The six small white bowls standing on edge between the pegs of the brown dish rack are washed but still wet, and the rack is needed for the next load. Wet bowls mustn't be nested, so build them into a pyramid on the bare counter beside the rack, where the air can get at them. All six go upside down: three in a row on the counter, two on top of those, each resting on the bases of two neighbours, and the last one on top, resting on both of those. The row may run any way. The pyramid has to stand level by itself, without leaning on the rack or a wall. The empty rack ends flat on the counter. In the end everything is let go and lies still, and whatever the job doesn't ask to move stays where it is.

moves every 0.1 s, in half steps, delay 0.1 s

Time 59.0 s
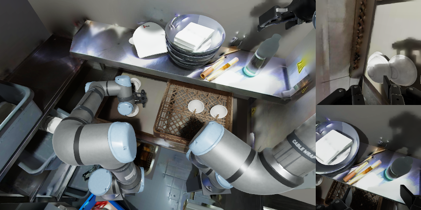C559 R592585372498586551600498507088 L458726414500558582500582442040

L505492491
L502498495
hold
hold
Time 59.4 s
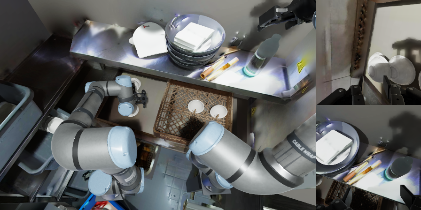C559 R592585372498586551600498507088 L459724412500558582500582442040

hold
L499504503
L499504503
L499502503
L499502503
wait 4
L505500502501500497500
L522504505500500491500
L548508508500502482500
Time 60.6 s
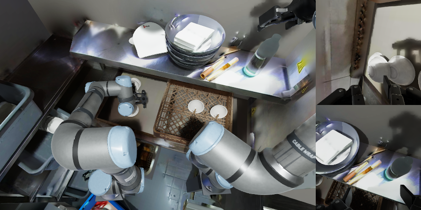C559 R592585372498586551600498507088 L459724412500558582501582442040

L582514510500502471500
L616520511498502459500
L649526511495502447500
L678532507492502437500
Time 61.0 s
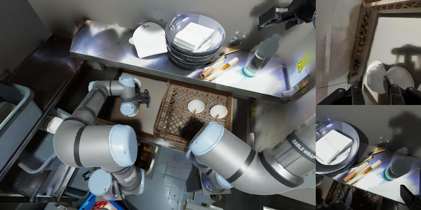C559 R592585372498586551600498507088 L468726414506557582509581442040

L703536499487502431500
L722540488482502424500
L736544475477502423500
L744548460471502421500
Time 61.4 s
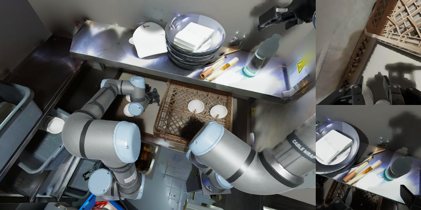C559 R592585372498586551600498507088 L491730414523557579530573439040

L745550448466502423500
L741550435462504425500
L731550426460504430500
L713548421459504437500
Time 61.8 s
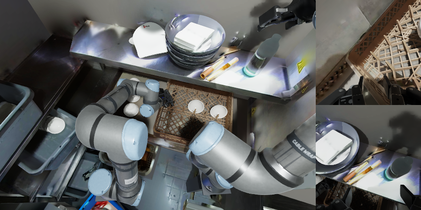C559 R592585372498586551600498507088 L520736409542556571550551430040

L690544419460504444500
L663540423463504454500
L632532433469502462500
L597524448476502474500
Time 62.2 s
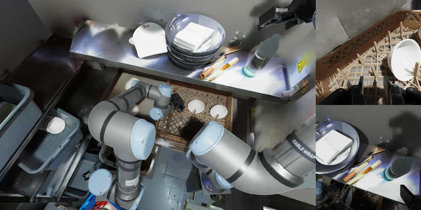C559 R592585372498586551600498507088 L543741400557555561558526423040

L563516466483502484500
L536508478491500491500
L519504489496500495500
L508502494
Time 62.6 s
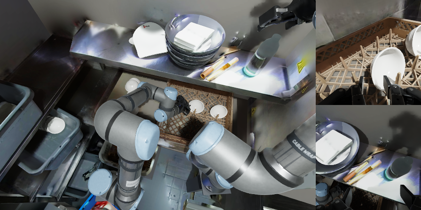C559 R592585372498586551600498507088 L553743395562554557560514421040

L505500497
hold
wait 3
L506506508500500500490
L512510516500500500490
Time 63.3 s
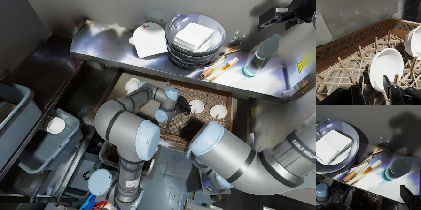C559 R592585372498586551600498507088 L553743395563554556560513421040

L519514522500500500480
L524518526500500500480
L526520527500500500484
L529522528500500500490
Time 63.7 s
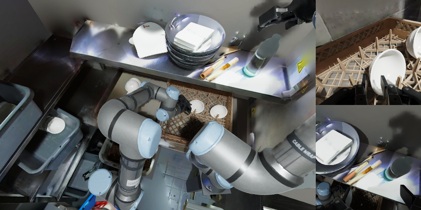C559 R592585372498586551600498507088 L555745397563554556560513421029

L529524528500500500494
L529526528
L524520522
L516514515
